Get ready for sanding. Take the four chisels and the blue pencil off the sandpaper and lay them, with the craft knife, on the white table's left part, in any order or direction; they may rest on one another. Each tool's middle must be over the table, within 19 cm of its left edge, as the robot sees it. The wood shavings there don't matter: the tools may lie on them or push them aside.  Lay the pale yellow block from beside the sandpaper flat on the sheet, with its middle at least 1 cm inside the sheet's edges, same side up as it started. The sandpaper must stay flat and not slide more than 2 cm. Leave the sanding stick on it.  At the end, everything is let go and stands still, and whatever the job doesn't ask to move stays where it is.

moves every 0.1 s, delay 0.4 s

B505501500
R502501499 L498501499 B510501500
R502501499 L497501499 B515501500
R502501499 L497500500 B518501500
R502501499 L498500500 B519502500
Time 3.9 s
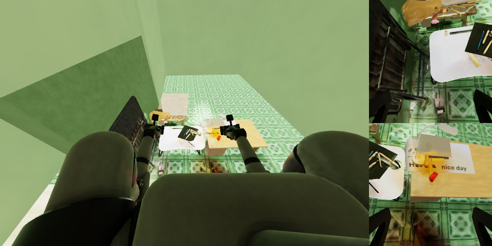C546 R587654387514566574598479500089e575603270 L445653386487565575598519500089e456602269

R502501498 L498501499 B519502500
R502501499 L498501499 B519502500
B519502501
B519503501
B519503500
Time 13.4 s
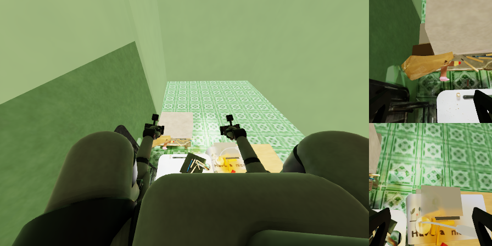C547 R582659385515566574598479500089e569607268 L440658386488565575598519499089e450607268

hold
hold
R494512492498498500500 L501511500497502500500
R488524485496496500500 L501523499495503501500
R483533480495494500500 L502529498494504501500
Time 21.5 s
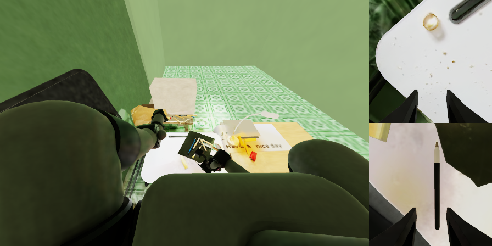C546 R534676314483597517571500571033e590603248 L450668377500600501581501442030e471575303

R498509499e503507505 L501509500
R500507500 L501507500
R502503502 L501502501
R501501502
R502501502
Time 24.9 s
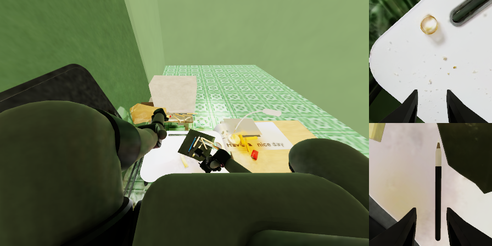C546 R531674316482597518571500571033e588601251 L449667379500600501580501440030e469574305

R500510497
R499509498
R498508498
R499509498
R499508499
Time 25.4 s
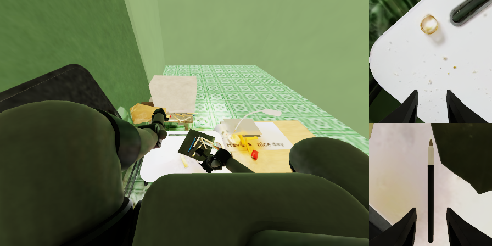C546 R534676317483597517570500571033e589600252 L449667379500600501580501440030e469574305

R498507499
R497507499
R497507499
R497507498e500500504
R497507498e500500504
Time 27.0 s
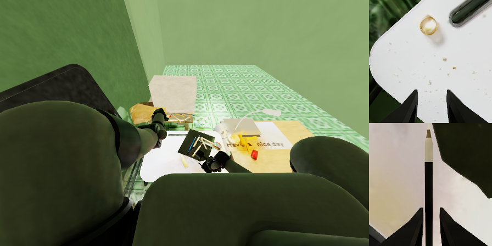C546 R534682317483597517570500571013e588600253 L449667379500600501580501440030e469574305

R500482499
R501479499
R501487500
R503496502
R504502501
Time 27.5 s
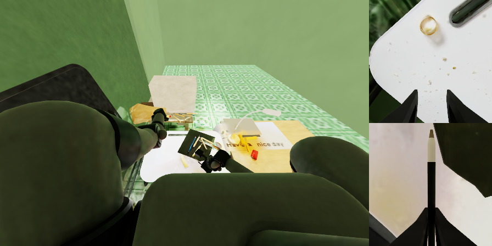C546 R533678317482597517570501572008e589600253 L449667379500600501580501440030e469574305

R504502500
R503502501
R503502501
R502502500
hold
hold
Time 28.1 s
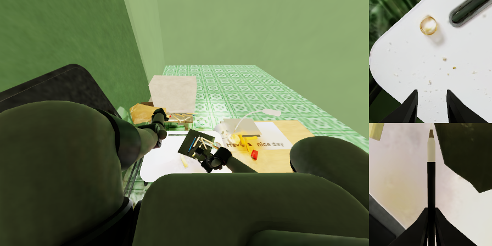C546 R532673317482597517569501572008e590599253 L449667379500600501580501440030e469574305

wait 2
R486497499500497500493
R472492498500494500493
R473492499500494501493
R471494503501494502493
R469498502501493500493
R461498498500492501493
R457496500501492502493
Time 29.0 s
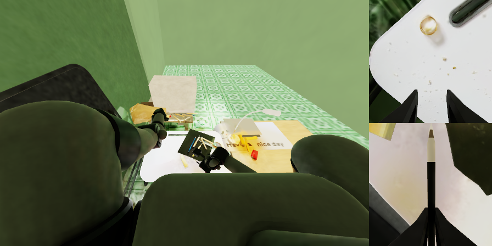C546 R526671315481597514565502576008e587600256 L449667379500600501580501440030e469574305

R460498502502492501493
R460499499501492501493
R460498500500492501493e478500522
R459497501501492501493e477498523
R460496502501492502493
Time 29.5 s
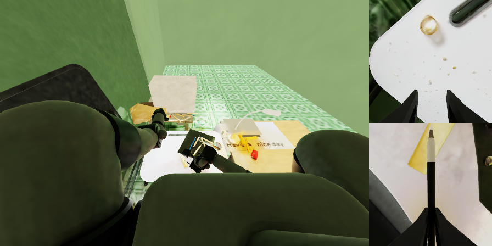C546 R513671315481597512557501582008e581601263 L449667379500600501580501440030e469574305

R457496500501492502493
R457497499500492502493
R456497497500491502493
R458496499501491502493
R457496499501491502493
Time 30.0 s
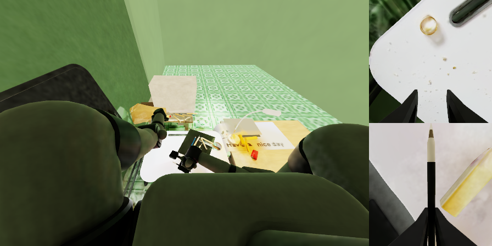C546 R496671314480597510546500589008e570600272 L449667379500600501580501440030e469574305

R457496499500492502493
R457498499500491502493
R457499498501491502493
R461500498501492502493
R473498499500495502493e481491509
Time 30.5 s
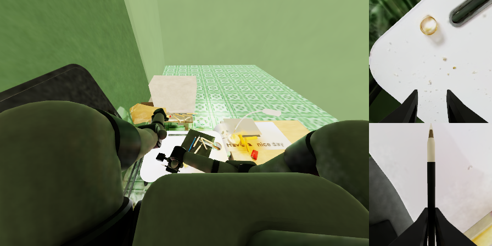C546 R478671312479597507533501594008e556598279 L449667379500600501580501440030e469574305

R481503499500495502493e486492508
R485509500501495501493
R486512498500496501493
R485508498500496501493
R487504497500497502493
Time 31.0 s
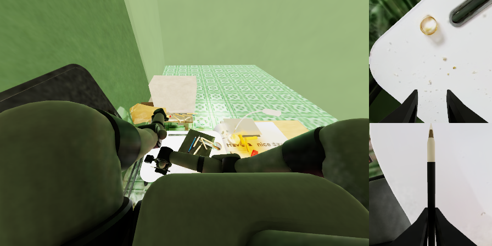C546 R463673312477597504523501597008e543594284 L449666379500600501580501440030e469574305

R490504496500498502493
R493506496
R494508496
R493507497
R493506496
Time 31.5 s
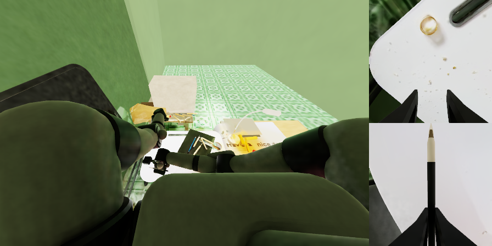C546 R460677313477597505519499598008e538592285 L449667379500600501580501440030e469574305

R493503497
R494500497499499501514
R494499498499499501512
R494499498499499502510
R495499498
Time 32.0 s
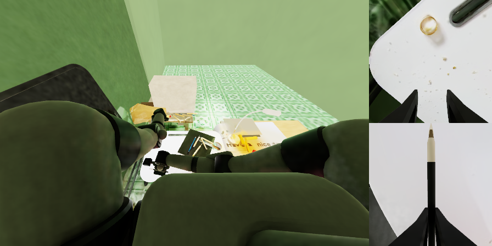C546 R460681312477597505518499598008e537592284 L449667379500600501580501440030e469574305

R496499499
R497500499
R498500499
hold
hold
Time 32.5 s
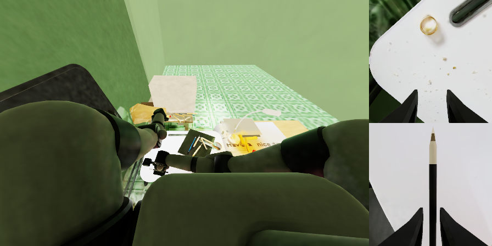C546 R459681312477597504517500598018e536592284 L449667379500600501580501440030e469574305

hold
hold
hold
hold
hold
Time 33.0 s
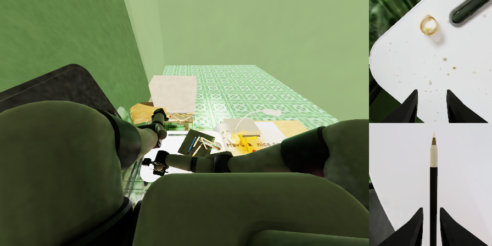C546 R458680312476597504517500599018e537592284 L449667379500600501580501440030e469574305

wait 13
R500489501
R501477501
R516472510501508499508
R535475520501514498508
R545491523501515498500
R543504519501513498500
R539507516500512497500
R537505514499512498500
R535503517500512499500
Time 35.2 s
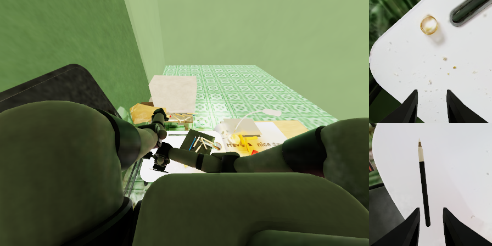C546 R463667316474596507528501596025e544594284 L449667379500600501580501440030e469574305

R536504517501512498500
R537505515500511498500
R536504515500512499500
R537504517500512499500
R536505514500511498500
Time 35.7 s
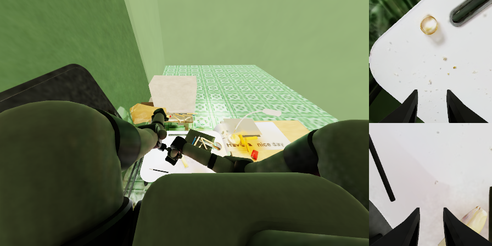C546 R480667326476596512548501588025e555598281 L449667379500600501580501440030e469574305

R536504515500512498500
R534503516500512499500
R534503515500511499500
R535504514499511499500
R535504515499512498500
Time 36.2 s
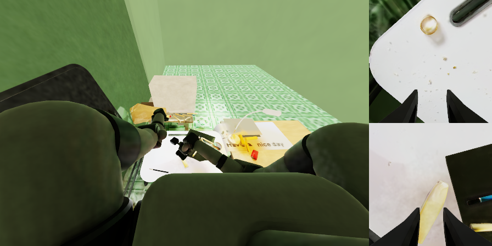C546 R496668334479596517565501576025e562601276 L449666379500600501580501440030e469574305

R535503516500512498500
R533502515500511499500
R534502515500511499500
R535503515500512499500
R534503515500512499500
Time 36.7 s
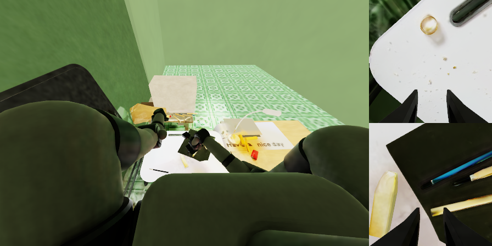C546 R512668343483596520579501561025e566602274 L449666379500600501580501440030e469574305

R532503514500511499500
R518502508500506499500
R515505506499505499500
R516506507499506499500
R518505510500507499500
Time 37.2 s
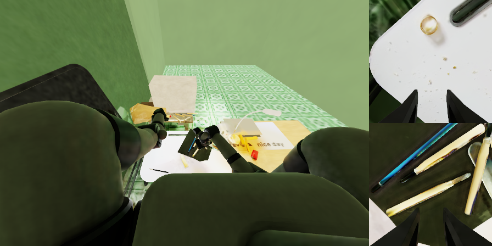C546 R529668352487596524590501544025e567603273 L449666379500600501580501440030e469574305

R513503509501505500500
R510503507500504499500
R508505504e495502501
R505506504
R502507503500501500500
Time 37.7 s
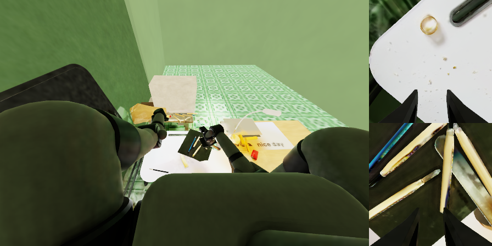C546 R537670355490597524594501535025e567603273 L449667379500600501580501440030e469574305

R503509502
R504508503500502500500
R503506502
R502503502
R501501501
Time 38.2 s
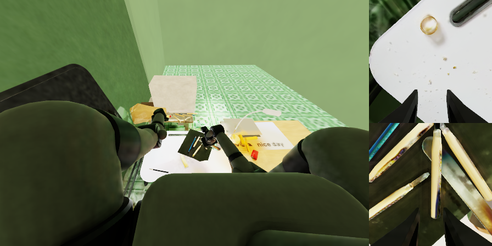C546 R540673357491597524595500532025e566603274 L449667379500600501580501440030e469574305

R501501502
R501501502
R501501501
hold
hold
hold
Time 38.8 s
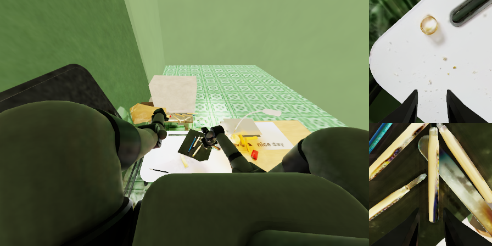C546 R540675357491597524595501531025e565603274 L449667379500600501580501440030e469574305

hold
R501504502
R502508504
R502512503
R500512502
R499509501
R499505501
R500501502501499500474
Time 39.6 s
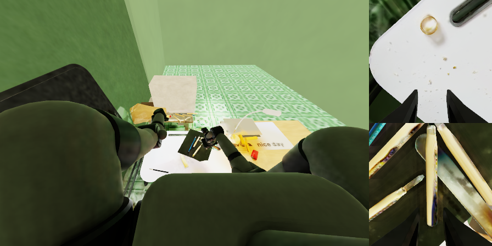C546 R541677358492597524595501530025e565603275 L449667379500600501580501440030e469574305

R500501502501499500474
R500501501500500500488
R500500501500500500489
R500494500500499500489
R500488500500499500489
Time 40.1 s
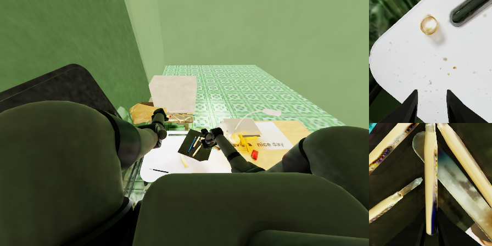C546 R541680358492597524595501530012e564602276 L449667379500600501580501440030e469574305

R499481501
R500480498
R500488499
R501498499
R502503497
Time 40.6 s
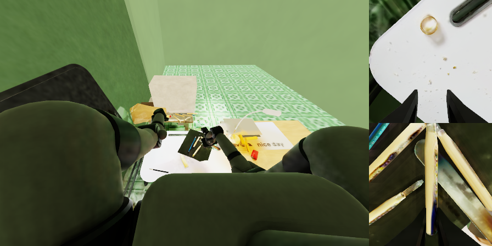C546 R540675359491597524595501531011e565602276 L449667379500600501580501440030e469574305

R502503497
R502503497
R501503498
R501503498
R501503498
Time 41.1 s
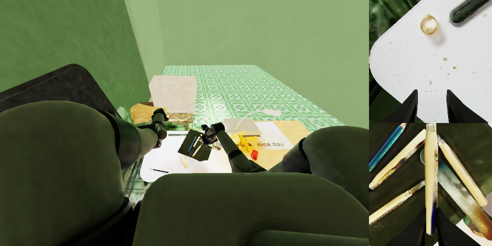C546 R540670360490596525595501532011e566602275 L449667379500600501580501440030e469574305

R500502499
hold
hold
hold
R486499493500495500490
